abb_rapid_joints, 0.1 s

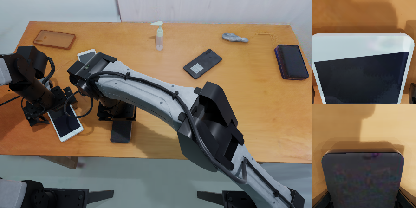R joints 59 147 134 -79 1 59, 253 112 20, -1 -4 -100, -1 -100 4, 63. L joints 6 97 55 -48 0 -30, 269 326 14, -1 0 -100, 58 -81 -1, 98. Camera 49 -1 554, 43 0 -90, 1 -100 0
T_ROB_R: MoveAbsJ [58.7,147.1,133.8,-79.0,0.5,59.3], vmax, fine, tool0;
T_ROB_R: g_MoveTo 62.7;
T_ROB_L: MoveAbsJ [5.6,96.9,54.7,-48.5,-0.1,-30.2], vmax, fine, tool0;
T_ROB_L: g_MoveTo 98.2;

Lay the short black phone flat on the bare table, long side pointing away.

T_ROB_R: MoveAbsJ [58.6,146.2,132.7,-78.1,0.5,59.2], vmax, fine, tool0;
T_ROB_R: g_MoveTo 49.9;
